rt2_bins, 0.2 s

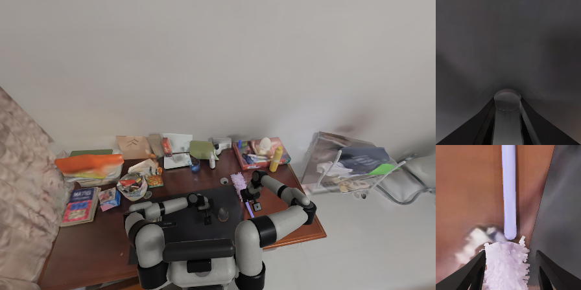R 374 -252 97, 1 -1 -100, -24 97 -1, 50. L 363 12 16, 15 2 -99, -14 99 0, 23. Camera -111 -49 1178, 65 -3 -76, -6 -100 -1

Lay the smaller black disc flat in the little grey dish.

0 129 126 109 129 130 130 113 128 134 155 128 128 128 200
